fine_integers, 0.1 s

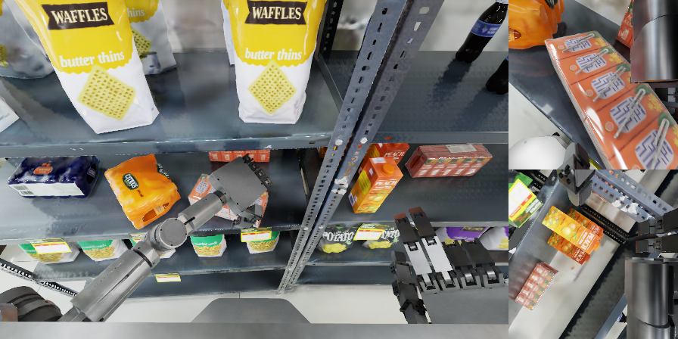R 262 -356 188, 94 -9 -33, -30 24 -92, 96, tips -104 -26 157, -160 -127 151, -139 -150 153, -51 -80 43, -35 -101 41. L 445 41 55, 7 40 -91, 100 -2 7, 130, tips -108 21 158, -176 160 136, -154 183 137, -47 83 41, -29 104 41. Base. Head 0 50. Camera 37 -2 706, 65 -1 -76, 0 -100 1
26206,-35634,18839,-12061,16429,-9630,9613,-10430,-2599,15691,-15997,-12721,15116,-13873,-14999,15305,-5099,-7988,4324,-3467,-10106,4140,44530,4073,5541,-20319,-20121,-5002,13043,-10843,2135,15781,-17583,15989,13639,-15394,18342,13702,-4655,8345,4082,-2888,10391,4058,0,0,0,7,8731

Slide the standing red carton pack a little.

26211,-35630,18837,-12049,16455,-9638,9393,-10410,-2526,15719,-16011,-12733,15115,-13881,-15007,15305,-5097,-7986,4322,-3497,-10123,4057,44166,2754,5455,-19684,-20376,-5741,12968,-10897,2140,15780,-17599,16012,13676,-15394,18342,13702,-4665,8350,4038,-2900,10400,4022,1,3,1,0,8716
